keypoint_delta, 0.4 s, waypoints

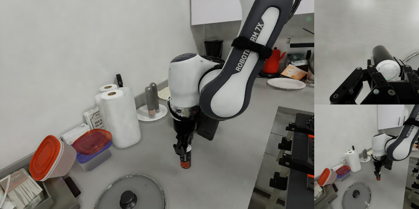R 56 430 421, 0 100 0, -49 0 -87, 42. Camera 549, -5 46 88, 99 11 0

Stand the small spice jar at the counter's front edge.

R533511399485500464519500538
